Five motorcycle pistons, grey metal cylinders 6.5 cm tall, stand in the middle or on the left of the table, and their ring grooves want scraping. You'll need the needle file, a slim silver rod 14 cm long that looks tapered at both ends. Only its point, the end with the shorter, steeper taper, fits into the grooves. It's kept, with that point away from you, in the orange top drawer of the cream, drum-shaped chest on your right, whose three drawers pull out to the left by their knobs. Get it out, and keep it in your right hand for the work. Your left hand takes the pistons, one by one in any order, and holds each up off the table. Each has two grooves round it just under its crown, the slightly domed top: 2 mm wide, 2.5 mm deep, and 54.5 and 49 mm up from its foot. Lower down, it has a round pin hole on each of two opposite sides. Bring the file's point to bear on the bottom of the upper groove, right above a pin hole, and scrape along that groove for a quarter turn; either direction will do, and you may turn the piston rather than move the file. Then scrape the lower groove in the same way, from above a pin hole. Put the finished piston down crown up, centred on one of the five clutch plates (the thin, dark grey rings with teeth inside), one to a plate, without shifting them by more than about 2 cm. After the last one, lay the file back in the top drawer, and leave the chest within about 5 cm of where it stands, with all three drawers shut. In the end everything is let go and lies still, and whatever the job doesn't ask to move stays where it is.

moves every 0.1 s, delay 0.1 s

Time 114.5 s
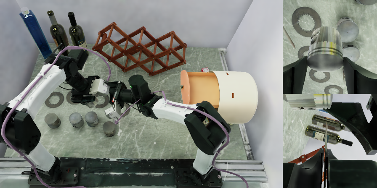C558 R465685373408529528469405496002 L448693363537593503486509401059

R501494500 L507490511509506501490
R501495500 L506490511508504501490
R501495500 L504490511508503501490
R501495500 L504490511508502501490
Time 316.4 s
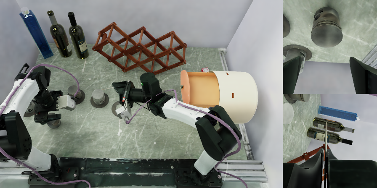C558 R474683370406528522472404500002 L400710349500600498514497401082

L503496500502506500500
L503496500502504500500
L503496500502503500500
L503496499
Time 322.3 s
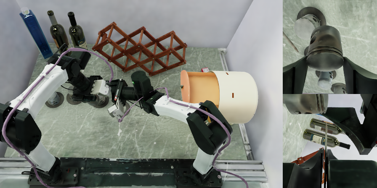C558 R466683373407529522470405495002 L449693365534594507483513402058

L503494502502501498490
L502495502
L501496502
L500497501
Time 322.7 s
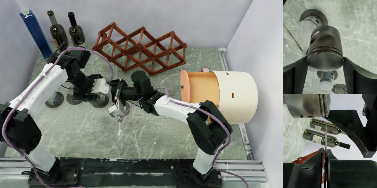C558 R466683373407529522470405495002 L450692366535593507483514402058

hold
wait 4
L500498502504508501490
L501498505507516501490
L501498507510522502490
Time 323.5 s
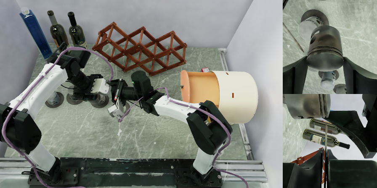C558 R466683373407528522470405495002 L450692366536593508480516403058

L502498508511526503490
L503498508511527503490
L503499508511527503490
L503499506509522502490
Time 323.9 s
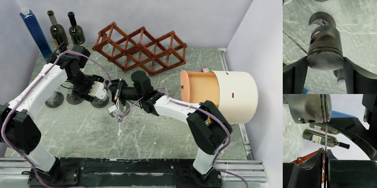C558 R466683373407528522470405495002 L450691368536593508459523412058

L502499505507517502490
L502499503505511501490
L502499503504508501490
L501500502502504500490
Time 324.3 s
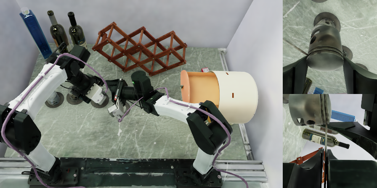C558 R466683373407528523470405495002 L451691369535593508445527421058

L501500501501500499490
hold
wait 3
L502501501499496499490
L502501501498494498490
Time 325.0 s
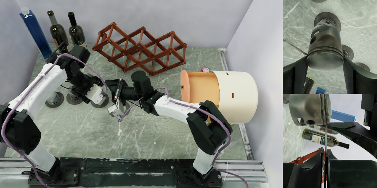C558 R466683373407528523470405495002 L451690369535593508444527422058

L502501502496487498490
L502501502494482497490
L501500503490473497490
L501498504487466497490
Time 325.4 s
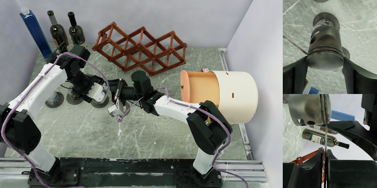C558 R466683373407528523470405494002 L451690368536593508453526415058

R501502499 L500499505484461497490
R502506498 L500504505482458496490
R502509498498500498499 L501509505481456496490
R502509497498499498499 L501510505481455496490
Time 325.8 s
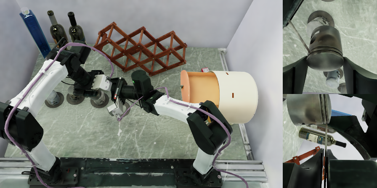C558 R466681374406526523472404493002 L451688369537593509485515402058

R502508497498499498499 L502509506481455496490
R501507497 L501508506481454496490
R501506497 L499506507481454496490
R501505497 L498504508482453496490
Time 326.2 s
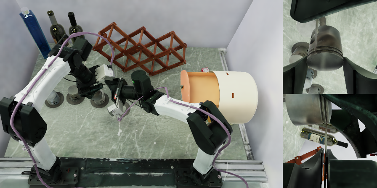C558 R466682374407527523471405494002 L452689368536593508525498403058

R501505498 L497504509482453496490
R501505498 L498504508482453496490
R501505498 L499506509482453496490
R501505499 L500508508481452496490
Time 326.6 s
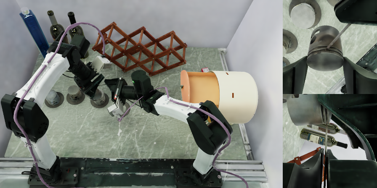C558 R466681373406527523471404494002 L451688369536593508562483423058

R501505499 L500508508483457496490
R501505500 L500507509485461496490
R501503500 L501505509489470497490
R501503501 L501505509492477498490
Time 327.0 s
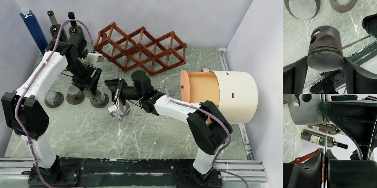C558 R466682373406527522471405494002 L451689369536593508585472455058

R501503501 L501505509494485498490
R501504501 L500505509496490499490
R501504501 L500506510498494499490
R501503501 L500506510498495499490
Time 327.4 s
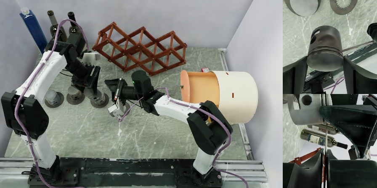C558 R466682373406527522471405493002 L451689369535593508589469467058

R500503501 L500505510499496499490
R501503501 L499505510499496499490
R500503500 L500505509
L500503507
